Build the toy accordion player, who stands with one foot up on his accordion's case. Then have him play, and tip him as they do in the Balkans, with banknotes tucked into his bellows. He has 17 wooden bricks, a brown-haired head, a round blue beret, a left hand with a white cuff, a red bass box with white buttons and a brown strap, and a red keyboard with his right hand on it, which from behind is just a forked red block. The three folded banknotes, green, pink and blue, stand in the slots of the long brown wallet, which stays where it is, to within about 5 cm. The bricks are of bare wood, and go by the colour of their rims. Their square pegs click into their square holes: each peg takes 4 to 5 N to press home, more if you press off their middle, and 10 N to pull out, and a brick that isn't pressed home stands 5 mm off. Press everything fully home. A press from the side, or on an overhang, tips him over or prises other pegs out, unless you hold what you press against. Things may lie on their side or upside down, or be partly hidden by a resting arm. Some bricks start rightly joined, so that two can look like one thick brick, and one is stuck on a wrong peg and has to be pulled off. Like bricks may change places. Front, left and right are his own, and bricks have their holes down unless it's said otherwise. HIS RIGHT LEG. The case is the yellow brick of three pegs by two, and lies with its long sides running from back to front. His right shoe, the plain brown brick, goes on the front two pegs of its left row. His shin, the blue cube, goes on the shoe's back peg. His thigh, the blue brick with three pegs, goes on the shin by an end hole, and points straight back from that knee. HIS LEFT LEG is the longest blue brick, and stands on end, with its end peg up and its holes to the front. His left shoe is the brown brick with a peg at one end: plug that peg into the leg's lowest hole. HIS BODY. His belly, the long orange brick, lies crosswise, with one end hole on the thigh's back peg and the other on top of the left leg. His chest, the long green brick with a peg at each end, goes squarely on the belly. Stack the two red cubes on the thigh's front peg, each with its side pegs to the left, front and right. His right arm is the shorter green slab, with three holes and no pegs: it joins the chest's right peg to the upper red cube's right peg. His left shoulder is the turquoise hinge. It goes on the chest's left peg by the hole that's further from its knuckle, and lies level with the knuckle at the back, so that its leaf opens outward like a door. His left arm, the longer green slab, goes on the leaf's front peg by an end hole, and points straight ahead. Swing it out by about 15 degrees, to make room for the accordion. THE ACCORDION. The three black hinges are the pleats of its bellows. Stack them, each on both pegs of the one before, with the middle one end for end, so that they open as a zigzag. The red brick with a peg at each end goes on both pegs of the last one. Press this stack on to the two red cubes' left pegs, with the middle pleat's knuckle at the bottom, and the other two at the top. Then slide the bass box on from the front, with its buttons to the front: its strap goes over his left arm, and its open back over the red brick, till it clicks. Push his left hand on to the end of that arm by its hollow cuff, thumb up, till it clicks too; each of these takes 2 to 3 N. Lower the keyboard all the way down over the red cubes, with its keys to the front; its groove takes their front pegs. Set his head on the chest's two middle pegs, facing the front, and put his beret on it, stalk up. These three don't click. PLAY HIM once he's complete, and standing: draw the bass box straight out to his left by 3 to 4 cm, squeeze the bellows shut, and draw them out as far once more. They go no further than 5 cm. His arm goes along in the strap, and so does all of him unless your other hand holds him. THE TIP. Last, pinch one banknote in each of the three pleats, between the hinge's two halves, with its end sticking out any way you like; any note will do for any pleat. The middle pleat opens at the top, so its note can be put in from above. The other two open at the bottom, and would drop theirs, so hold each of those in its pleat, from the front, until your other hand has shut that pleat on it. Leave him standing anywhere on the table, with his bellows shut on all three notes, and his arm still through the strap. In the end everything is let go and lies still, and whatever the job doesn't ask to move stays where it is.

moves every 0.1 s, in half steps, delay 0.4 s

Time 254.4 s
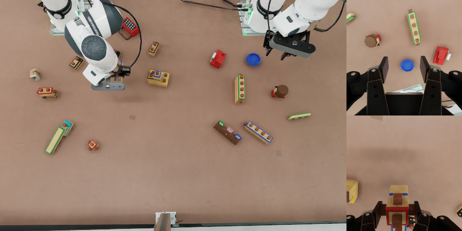C571 R446728372497596526400496506054e381604435 L597684367500600500406500535052e664603467

R551466508495560494490
R548466511495560494490
R546466512495560494490
R543468515495560494490
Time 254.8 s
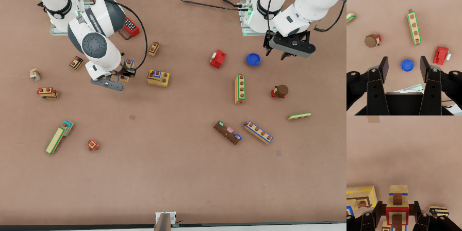C571 R454726373505596526406496534054e382604435 L597684367500600500406500535052e664603467

R539470516495560494490
R537470517495560494490
R536470516495560494490
R536468516495560494490
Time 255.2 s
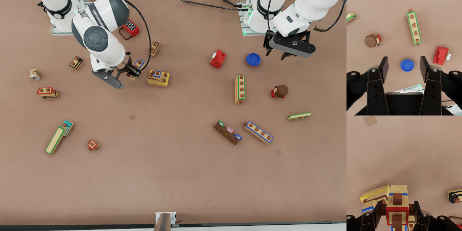C571 R463723374512597522420496560054e382603437 L597684367500600500406500535052e664603467

R536468516495560494490
R536468516495560494490
R536470516496560493490
R536472516496560493490
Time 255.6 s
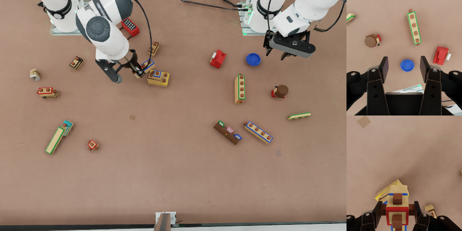C571 R470721375518597517441497580054e383602440 L597684367500600500406500535052e664603467

R536474516497560494490
R536478516496560496490
R535480514496560496490
R532490511493558495490
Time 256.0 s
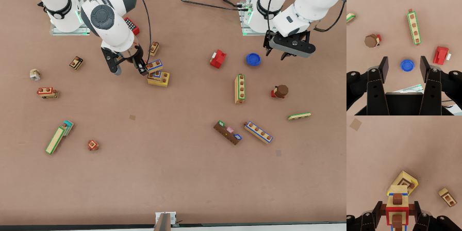C571 R477718376522597510466497594054e384601443 L597684367500600500406500535052e664603467

R529498509492558497490
R518512505493546498490
R510520502493532498490
R504524496494522497490
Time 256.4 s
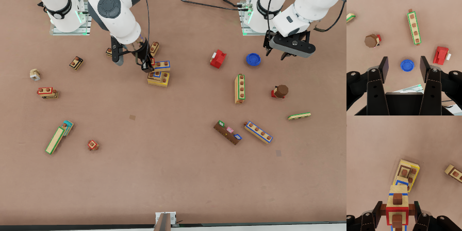C571 R485717379525597504496496600054e385601445 L597684367500600500406500535052e664603467

R502524490494516497490
R501518489494510497490
R499514490494506497490
R498512491494504497490
